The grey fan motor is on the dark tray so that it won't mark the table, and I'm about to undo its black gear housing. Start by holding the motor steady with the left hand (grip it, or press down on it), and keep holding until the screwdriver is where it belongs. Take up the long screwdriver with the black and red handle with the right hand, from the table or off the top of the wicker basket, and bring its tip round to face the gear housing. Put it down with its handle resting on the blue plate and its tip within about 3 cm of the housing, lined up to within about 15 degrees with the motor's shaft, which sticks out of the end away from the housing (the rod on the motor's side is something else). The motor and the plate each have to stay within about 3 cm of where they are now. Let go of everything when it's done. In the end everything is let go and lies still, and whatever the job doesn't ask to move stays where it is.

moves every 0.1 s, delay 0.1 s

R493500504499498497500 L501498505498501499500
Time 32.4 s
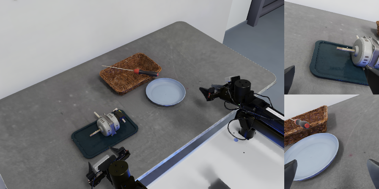C545 R572725487434523572575533558088 L460726395445525580577478560088

R486500508498496494500 L503496510496502497500
R476494512499493491493 L503490516494502497500
R469490515500491489493 L503487519494502496500
R465490518500491488492 L503487520493501496500
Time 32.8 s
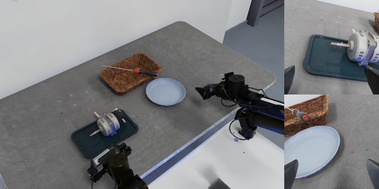C545 R565726491434536565575527561082 L463725401451535579579479558088

R464492518499490487495 L503489520492501496500
R473494514499492490500 L502492515494500497500
R474496513498492489500 L502495514494499498500
R470499514497491486500 L503496515493499497500
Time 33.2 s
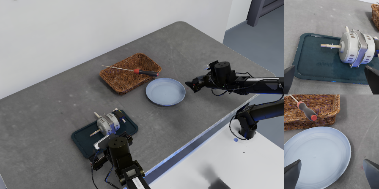C545 R554723497434547558572518568077 L465723407454545577579481558088

R474500511497492488500 L502496512494499497500
R474502511497492487493 L502496512494499497500
R471502513496491486493 L503498513493500498500
R475501511497492488500 L503498511495500498500
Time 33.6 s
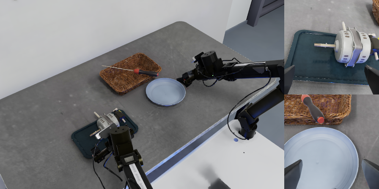C545 R543721503437560549567509574071 L466721413457553573579484559088

R475502510496491488500 L503499511494499498500
R471503512495490486500 L503499514493499498500
R478503508496492489500 L501499510495498499500
R480505506496492489492 L501500510495498499500
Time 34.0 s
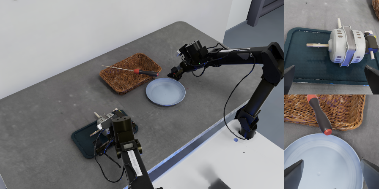C545 R533720508442570541560503580071 L468721417458559569579486560088

R476505509495491488492 L502500512494498498500
R473504511495489487492 L502500514493498498500
R475506510495489487500 L502502513493498499500
R478507508495490488495 L501503512493498499500
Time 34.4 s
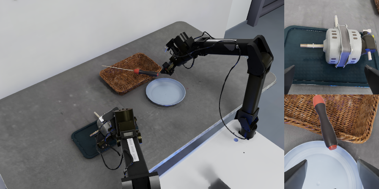C545 R523719513448580532551499586060 L469722423459565563578490562088

R479508506495491489500 L501503511493498499500
R481509505494492489494 L501503510494497500500
R482509504494492490495 L501504509494497500500
R485510503495492491500 L500504509494497500500
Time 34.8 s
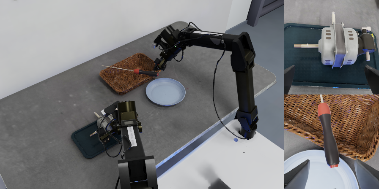C545 R515719517455586523542497591054 L470723427458571557577494563088

R486510503495492491500 L499503509495497500500
R487510502495493492500 L499504508496498500500
R488511501495494493500 L499504507496498500500
R489511501495495494500 L499503507497498500500
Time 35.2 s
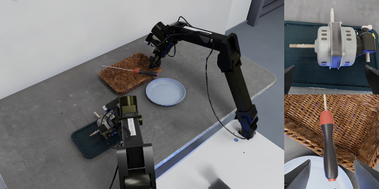C545 R510720520461590517535497594054 L471725430458574552576497565088

R490511500496496495500 L500503506497498500500
R495511498496497496500 L499502504
R495510498497498497500 L499502503
R494510500497498497500 L498503504
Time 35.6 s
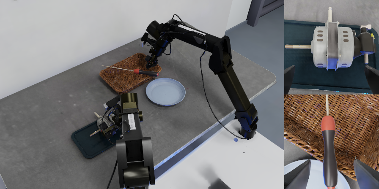C545 R507720521463592514532498595054 L471726432458576550576499566088

R493511500497498498500 L498502504
R494512499497499498500 L498501505
R493510499498499498500 L498501506
R494510499498499498500 L499502505
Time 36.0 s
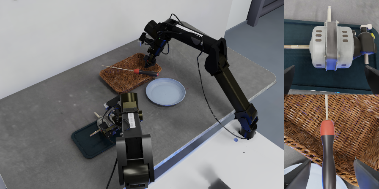C545 R505721522463592514531498595054 L471727433458576550576499566088

R497510498498499498500 L498500504
R499510498498499498500 L498499502
R499509498 L498499502
R499510498 L498499501
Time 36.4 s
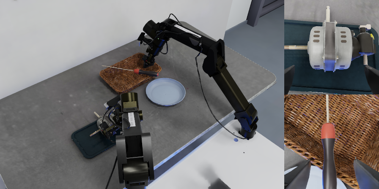C545 R504721522464592513531498595054 L471727433458576550576499565088

R499510498 L498499501
R499510498 L498499501
R499510498 L498499501
R499510498 L498499501
R499510498 L498500501
R499510498
R499510498
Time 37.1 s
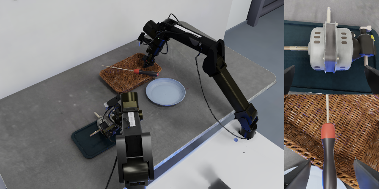C545 R504721522464592513531498595053 L471727434457576550575499566088

R499509498
R499509498
R499509498
R497511498 L497504505499500500500
R495513498 L494508509
R493517498 L493511510
R492519499 L494512510
R492521500 L495512509
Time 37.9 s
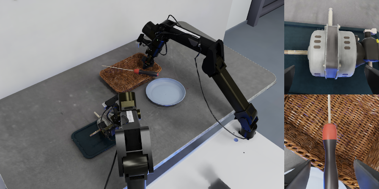C545 R503723522464592513530498595053 L468731437456576548574500567088

R493522501 L496511508
R493523501 L497510506
R493524501 L498510505
R493523501 L499508503500502500495
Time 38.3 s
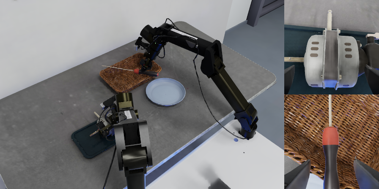C545 R501729523464592513529498596053 L465734440456576549574499567088

R493522501 L500507502500502500495
R494520500 L501505501499501499484
R495519500 L501504500499501499486
R496516500499500499490 L502503499499501499477
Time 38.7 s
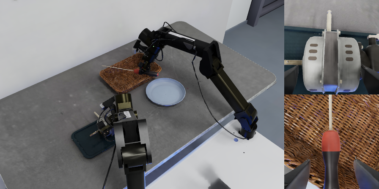C545 R499733523464592513529498596053 L465735440457575549575499567072

R497515500499500499490 L501502499499501500483
R498512499498500499465 L500502498499501500485
R499511499498500498470 L500502498499501500485
R499510498498500498483 L500502498499501500485
